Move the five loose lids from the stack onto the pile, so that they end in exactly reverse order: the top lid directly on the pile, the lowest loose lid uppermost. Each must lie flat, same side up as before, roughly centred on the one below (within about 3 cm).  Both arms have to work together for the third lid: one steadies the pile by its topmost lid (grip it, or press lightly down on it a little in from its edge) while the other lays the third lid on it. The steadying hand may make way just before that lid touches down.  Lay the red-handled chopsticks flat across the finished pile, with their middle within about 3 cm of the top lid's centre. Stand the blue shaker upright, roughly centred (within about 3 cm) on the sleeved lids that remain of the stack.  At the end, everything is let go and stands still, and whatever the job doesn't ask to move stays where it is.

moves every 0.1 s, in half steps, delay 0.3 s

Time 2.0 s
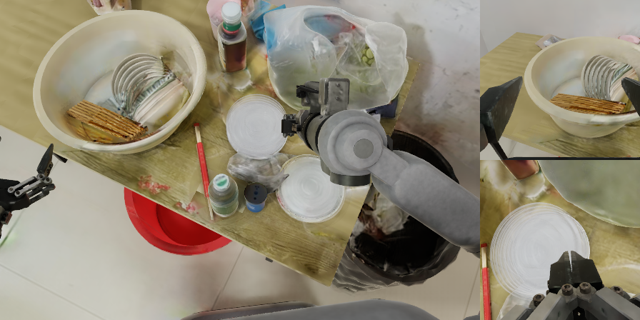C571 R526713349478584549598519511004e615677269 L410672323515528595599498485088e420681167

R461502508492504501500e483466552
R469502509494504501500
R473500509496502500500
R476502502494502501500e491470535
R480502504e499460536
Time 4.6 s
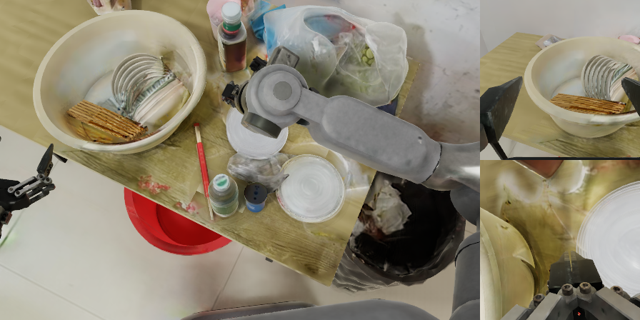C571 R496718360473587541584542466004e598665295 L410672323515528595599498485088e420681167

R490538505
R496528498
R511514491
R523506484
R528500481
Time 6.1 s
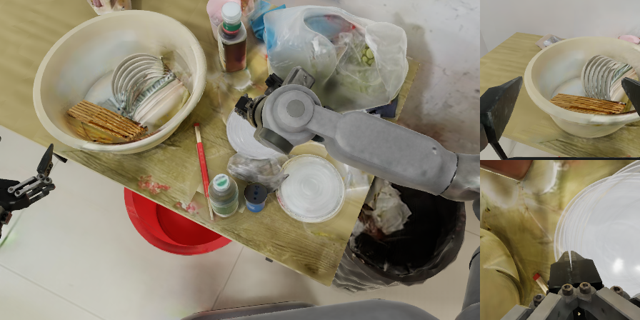C571 R503726357472586542579546460004e607663291 L410672323515528595599498485088e420681167

R531458485508496519524
R544476476509494527518
R551488467509492531506
R567500462509494529500
R573504459509496527500
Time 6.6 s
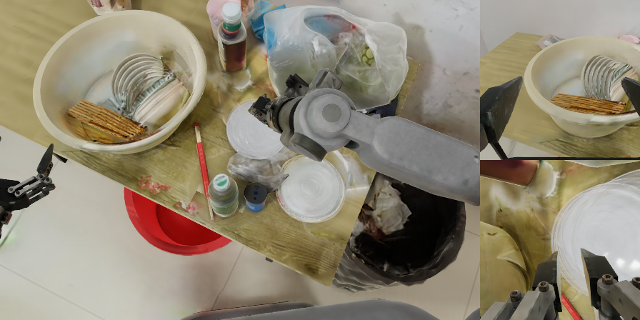C571 R509717353461581544575556463024e619658283 L410672323515528595599498485088e420681167

R551510467503498516500
R547510469504496518500
R545498468509492531500
R571516463507496529500
R565526468504496526500e525454445
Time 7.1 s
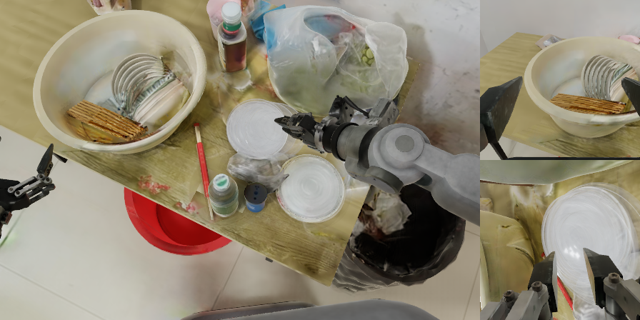C571 R521715346440565547560575473027e639647260 L410672323515528595599498485088e420681167

R544526476501496514500e511480469
R533526485503498516500
R523520488506496524500
R529534485502498518500
R517532490503498514500
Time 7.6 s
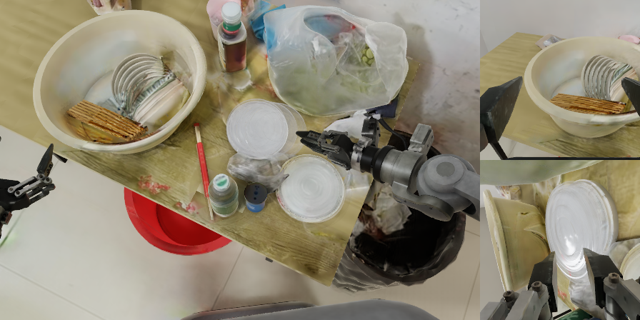C571 R531716340424544548540590482027e646637247 L410672323515528595599498485088e420681167

R505526493503498512500
R504524496501498510500
R504520496501498510500
R504520498501498510500
R502520496503498510500
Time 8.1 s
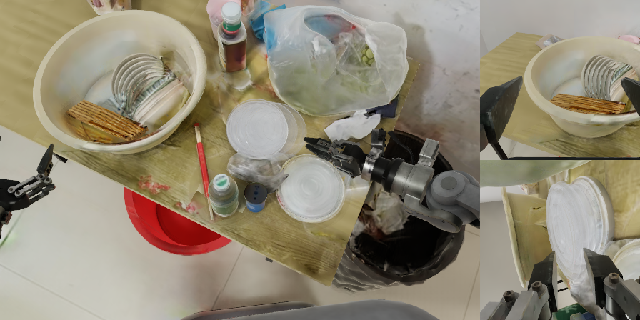C571 R534720338417529547526596487027e646640246 L410672323515528595599498485088e420681167

R502516498503498506500
R500512496
hold
hold
hold
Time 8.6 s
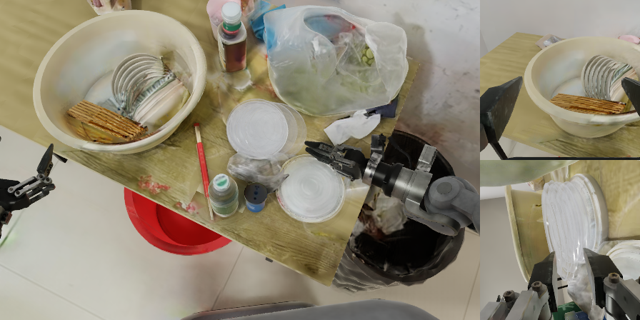C571 R535723337414522546520597490027e644645247 L410672323515528595599498485088e420681167

R484500505
R471498515
R473496515
R485494511
R495496507500500500472
R499496506500500500472
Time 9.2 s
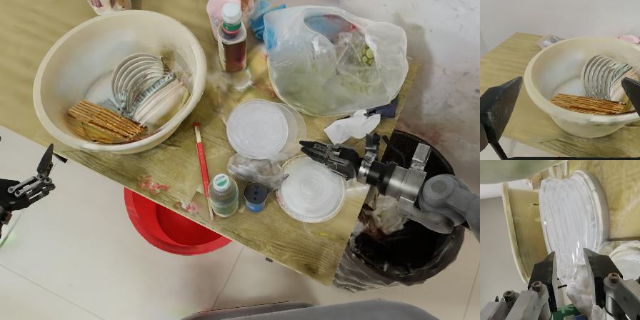C571 R532724338414523546520597489027e643647248 L410672323515528595599498485088e420681167

R500496504500500500482
R500500502500502500488
R500502502500502500488
R500502500500500500488
R498478500
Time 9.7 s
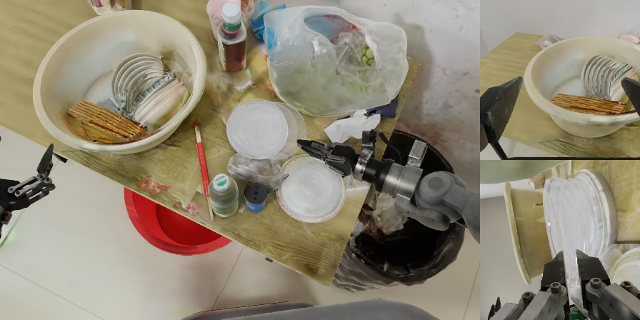C571 R531723339414522546519598490013e643648249 L410672323515528595599498485088e420681167

R496454502
R494432501
R492424499
R494452499502500500490
R496478500502500500490
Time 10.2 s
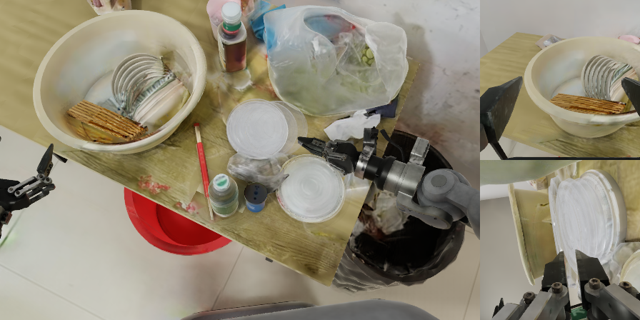C571 R530718340414523546520597489011e644646248 L410672323515528595599498485088e420681167

R498494500500500500490
R498496502
R498494502
R498494500
R498496500
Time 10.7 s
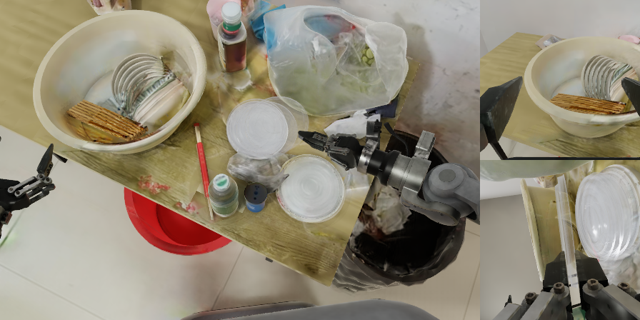C571 R530711339414523546520597489010e645641247 L410672323515528595599498485088e420681167

hold
hold
R518498478502498500490
R534500455
R545510440498496498490
R542512434498494500490
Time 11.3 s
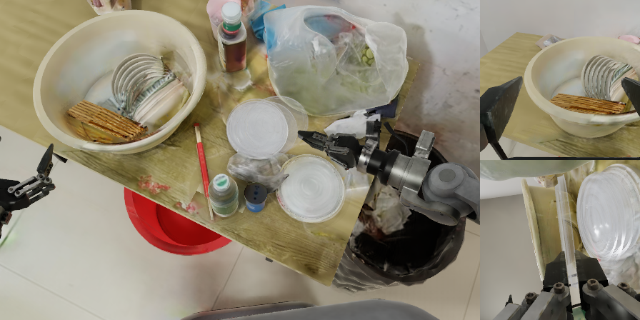C571 R530710339414522546520598490010e646639247 L410672323515528595599498485088e420681167

R539510442498494500491
R539516442498494498491
R543516440
R539520444498496498491
R535534445498494498491
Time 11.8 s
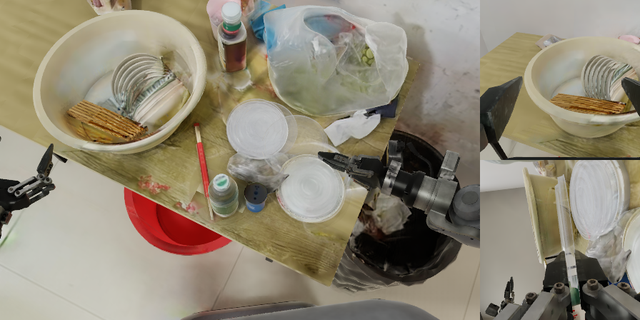C571 R539710326412521543519598492010e648629243 L410672323515528595599498485088e420681167

R537544448
R534544459498498498491
R525548470
R520552476
R510546483
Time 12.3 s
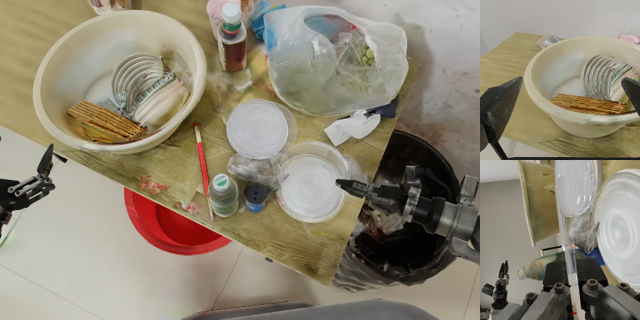C571 R548715313410520539519598493010e649623241 L410672323515528595599498485088e420681167

R505532491
R502520498495500494522
R502520498495500490522
R500514498495500490518
R500512498495500490506
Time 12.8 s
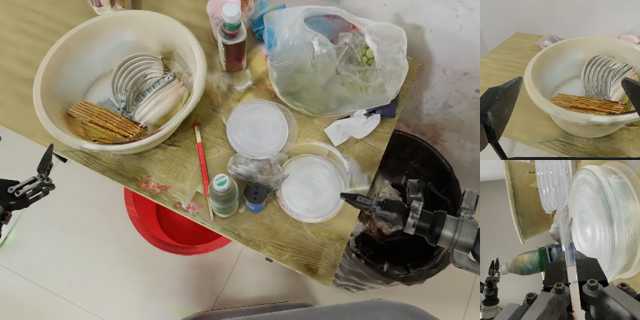C571 R551724310410522539521598492011e649627241 L410672323515528595599498485088e420681167

R498512498495500490500
R498512500495500490500
R513508493
R529504487
R538510480
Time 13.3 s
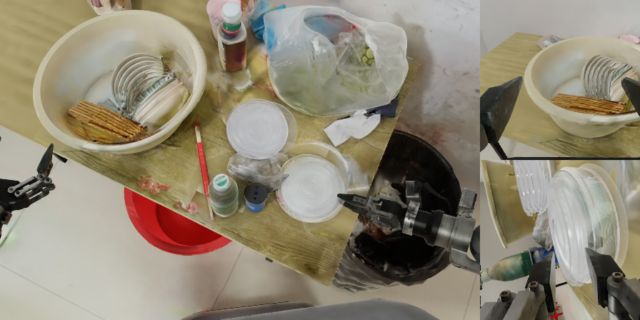C571 R552729309413532538530595488030e649625241 L410672323515528595599498485088e420681167

R538514480
R531512483
R529492483
R529472483
R517480488
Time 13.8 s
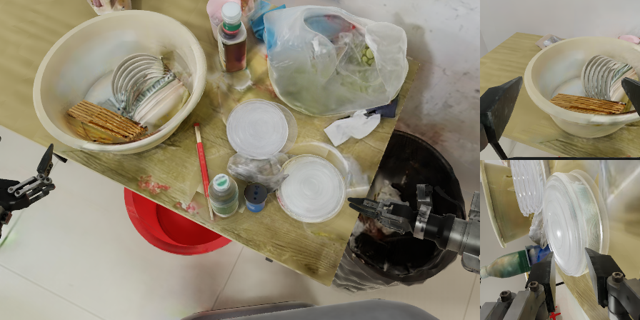C571 R558729307413533538530595488030e649622241 L410672323515528595599498485088e420681167

R505496491
R499502492
R499502494
R500502496
R500502496
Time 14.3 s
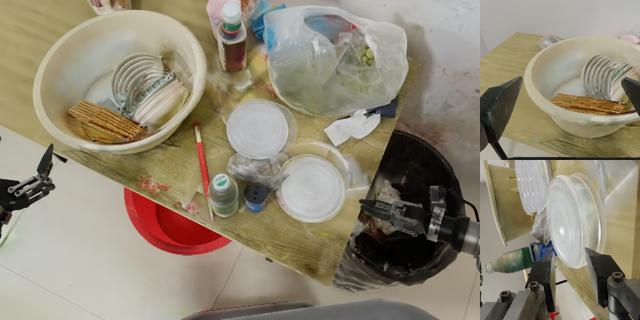C571 R562726305414533538531594488030e649617240 L410672323515528595599498485088e420681167

R500502496
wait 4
R482496524502496502500
R466492547502494504500
R476490544504496504500
R476490546504496504500
R467494555502494502500
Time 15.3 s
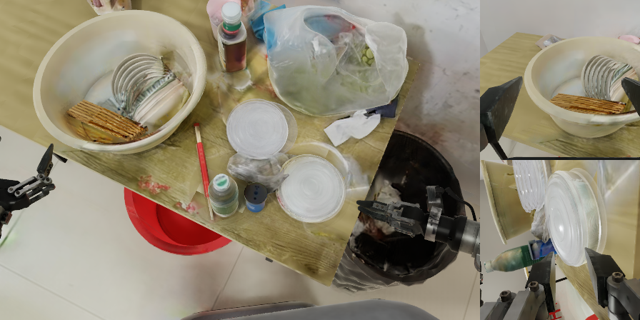C571 R560726306413533535530594487030e649619241 L410672323515528595599498485088e420681167

R460488566504494504500
R462490566505494506500
R462496568505494506500
R462496566504496504500
R462496568504496504500
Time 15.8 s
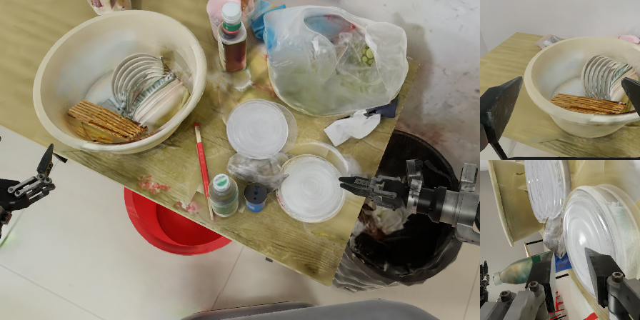C571 R551724318410529531527596489030e648629243 L410672323515528595599498485088e420681167

R464496564504496504500
R469498557504496504500
R478498542
R483504536502498500500
R487506531502498502500
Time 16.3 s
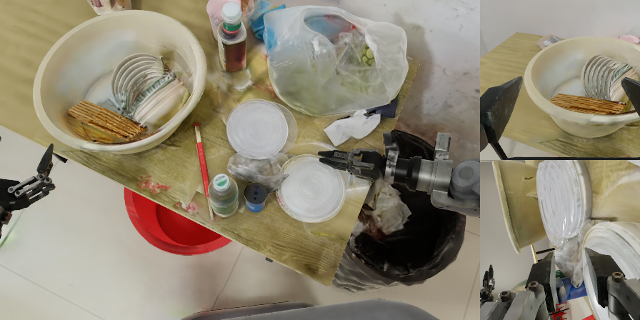C571 R541724332407525527524597492030e644644248 L410672323515528595599498485088e420681167

R489506529
R490506523502498502500
R492506519e490502527
R494504519e492496527
R494506517502498500500
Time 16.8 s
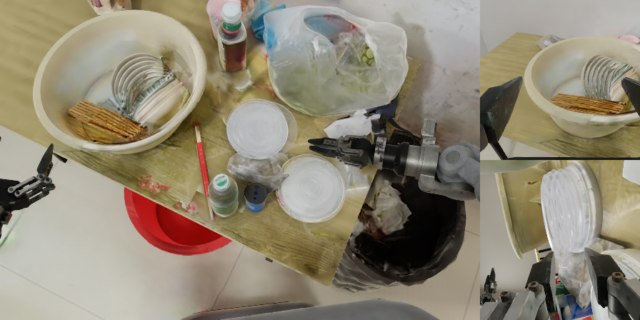C571 R537725338406523525522597494030e641651253 L410672323515528595599498485088e420681167

R494504517
R493504515
R497502508
R500502504e499492512
R502502504e499492512
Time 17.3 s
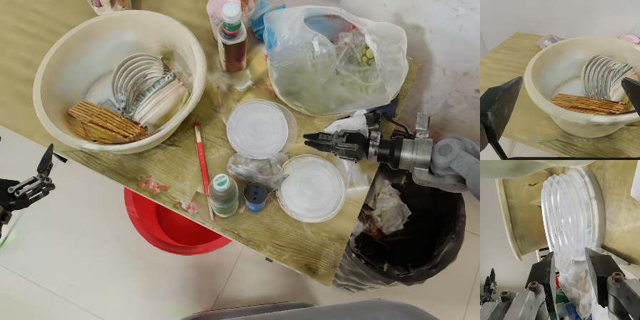C571 R535726342405522524521598495030e639652257 L410672323515528595599498485088e420681167

R504502504
R503500506
R503500506
R502500504
hold
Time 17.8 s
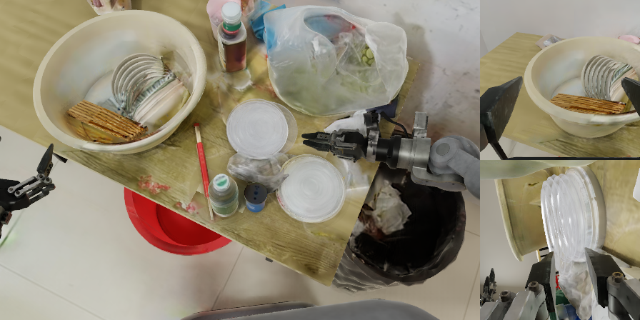C571 R534726342405522523521598495030e638652259 L410672323515528595599498485088e420681167

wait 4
R488500505
R477500510
R465498511
R463496510
R471494507e492496523
R480494504e494490523
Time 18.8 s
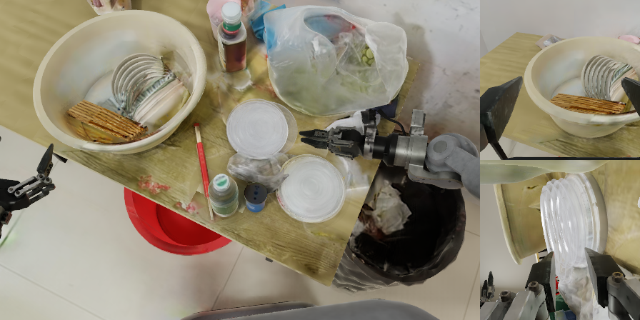C571 R532727344406523524522597495030e638653260 L410672323515528595599498485088e420681167

R488498497500496500469
R494498497500498502469
R496496498500500502480
R498502498500500500488
R498504498500500500488
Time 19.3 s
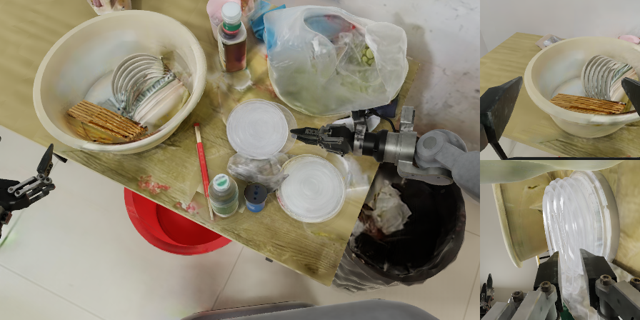C571 R528726346405522524522597495017e636652263 L410672323515528595599498485088e420681167

R500504496500500498488
R498480498
R496456498
R494434497
R490422497
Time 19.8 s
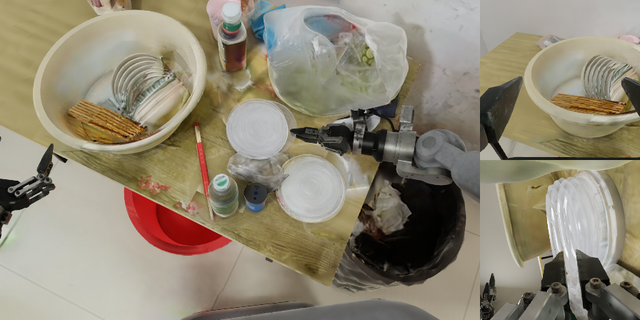C571 R527725346406522524522598495012e636652263 L410672323515528595599498485088e420681167

R494446499502498504490
R496472500502498504490
R498492502500500502490
R498494502
R498494502
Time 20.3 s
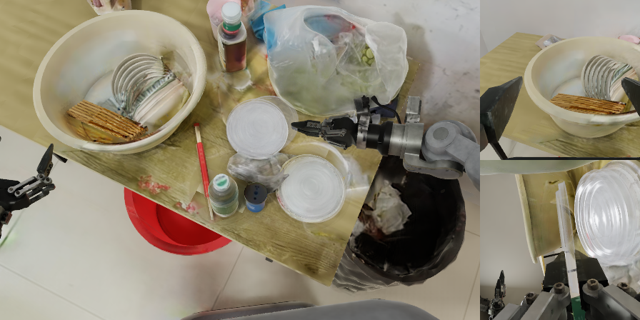C571 R527714345405523524522597495010e640646260 L410672323515528595599498485088e420681167

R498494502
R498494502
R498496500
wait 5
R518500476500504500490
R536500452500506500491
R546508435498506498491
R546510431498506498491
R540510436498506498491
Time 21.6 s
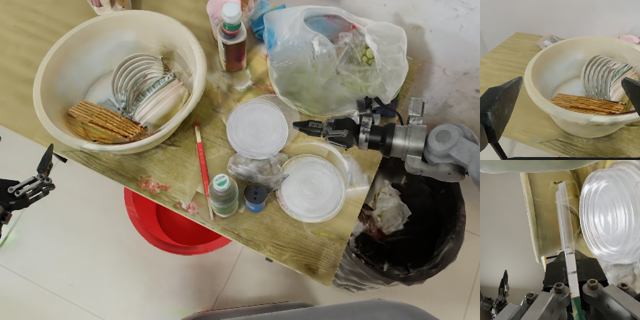C571 R528712343406521526521598496010e641644258 L410672323515528595599498485088e420681167

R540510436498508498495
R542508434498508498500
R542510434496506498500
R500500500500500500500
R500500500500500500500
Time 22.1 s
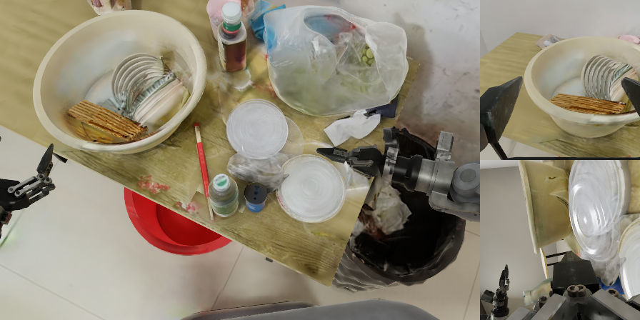C571 R539712329408521533520598495000e647633248 L410672323515528595599498485088e420681167

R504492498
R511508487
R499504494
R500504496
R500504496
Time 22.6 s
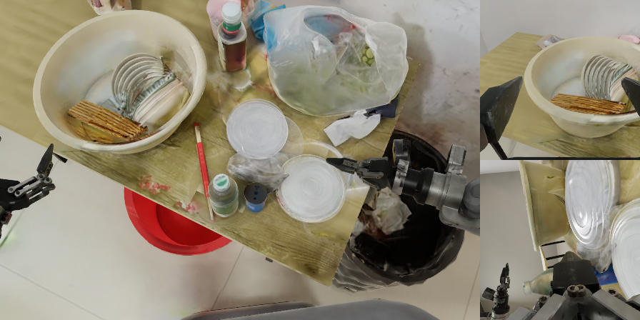C571 R542712325409521535520598494000e648629246 L410672323515528595599498485088e420681167

R502504496
R495522514502488498528
R491538533504478498528
R491540557506478499523
R493536555506480499508
R495530549506484497500
R497518536504492498500
R499512530502494500500
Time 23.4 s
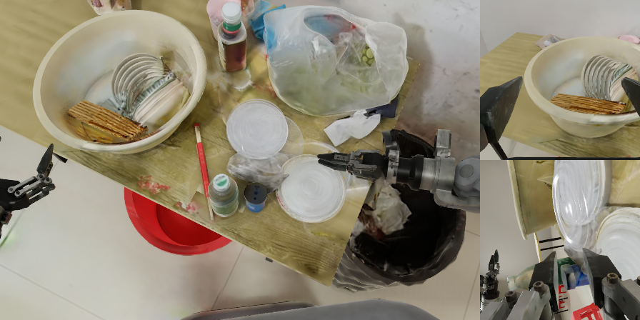C571 R540720329404522520522598499027e644639252 L410672323515528595599498485088e420681167

R498514522502492500500
R496514522502492500500e482508540
R498512518502494500500e484498540
R499514516502494498500
R499512514502494498500
